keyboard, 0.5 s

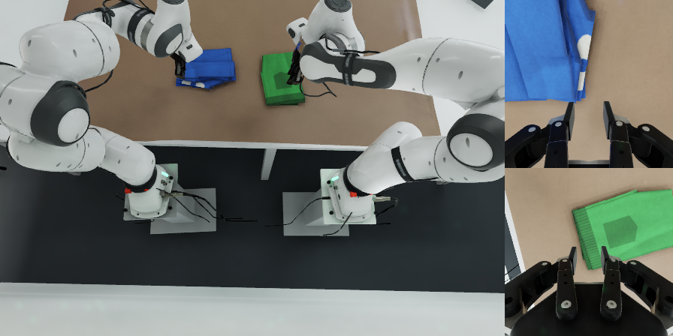R 148 891 588, -21 98 3, 14 0 99, 36. L -256 945 644, -14 99 -1, -3 -2 -100, 36. Camera 1055, 1 96 27, 100 -1 0

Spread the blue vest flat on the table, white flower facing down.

L> d5 f32 w8 j1
